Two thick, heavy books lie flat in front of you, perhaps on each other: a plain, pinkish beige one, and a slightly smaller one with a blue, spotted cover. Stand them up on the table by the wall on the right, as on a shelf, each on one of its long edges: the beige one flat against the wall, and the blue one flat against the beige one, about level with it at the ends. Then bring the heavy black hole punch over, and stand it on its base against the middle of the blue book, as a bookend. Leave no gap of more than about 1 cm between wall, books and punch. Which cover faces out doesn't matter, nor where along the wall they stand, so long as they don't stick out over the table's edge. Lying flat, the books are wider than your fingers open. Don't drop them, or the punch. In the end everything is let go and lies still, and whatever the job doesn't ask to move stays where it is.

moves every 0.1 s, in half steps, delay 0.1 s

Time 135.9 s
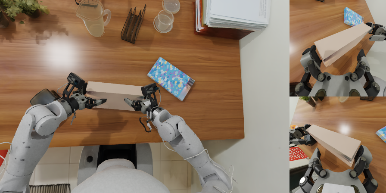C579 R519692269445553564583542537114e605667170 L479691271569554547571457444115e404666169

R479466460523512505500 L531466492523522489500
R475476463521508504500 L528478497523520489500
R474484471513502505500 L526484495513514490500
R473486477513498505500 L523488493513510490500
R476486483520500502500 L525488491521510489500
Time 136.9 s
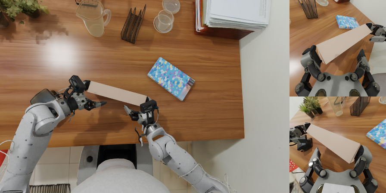C579 R519692264456539581589531534114e604666157 L480691272577542548562468428115e404666168

R479484491503494506500 L525484487501506492500
R479484491503494506500 L525484487501506492500
R479484491503494506500 L525484487501506492500
R479482492503494506500 L525484487501506492500
R477482493503494506500 L525484489503506492500
R477482493503494506500 L525484489503506492500
R479482492503494506500 L525484489501506492500
R479482492503494506500 L525484487501506492500
R479482492503494506500 L525484487501506492500
R479482492503494506500 L525482489503504492500
R479482492503494506500 L525482489503504492500
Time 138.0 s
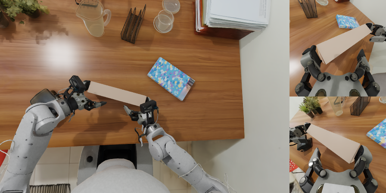C579 R519692264455539580589531534114e604666157 L480691272577542548562468428115e404666168

R479482492503494506500 L525482489501506492500
R479482492503494506500 L525480489501506492500
R479482492503494506500 L525480489503506492500
R477482493503494506500 L525480491503506492500
R477482493503494506500 L525480491503506492500
